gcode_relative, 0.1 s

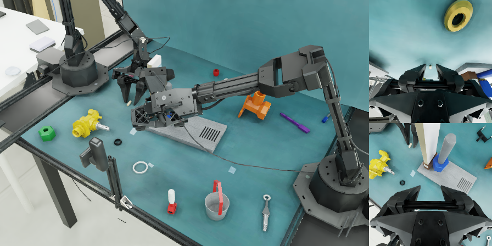R -97 32 98, 46 38 -81, 65 -76 1, 64. L 10 240 12, -49 -11 -87, 21 -98 0, 29. Camera -682 -439 796, 61 40 -69, 55 -84 0

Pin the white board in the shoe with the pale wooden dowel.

T1 G91 G1 X0.0 Y0.0 Z0.0 A0.0 B0.0 C0.0 S65.3
T2 G91 G1 X0.0 Y0.0 Z0.0 A0.0 B0.0 C0.0 S0.0
